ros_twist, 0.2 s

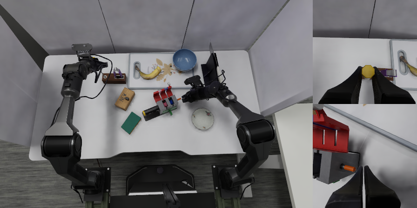R 382 -126 71, 16 51 -84, 48 -79 -39, 0. L 506 292 221, 61 -3 -79, 0 -100 4, 15. Camera 59 30 998, 30 -1 -95, -2 -100 0

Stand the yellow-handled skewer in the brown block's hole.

right_twist: {linear: {x: 0.000, y: 0.000, z: 0.000}, angular: {x: 0.00, y: 0.00, z: 0.00}}
right_gripper: {position: 0.000}
left_twist: {linear: {x: 0.005, y: 0.003, z: -0.068}, angular: {x: -0.01, y: 0.01, z: -0.01}}
left_gripper: {position: 0.000}
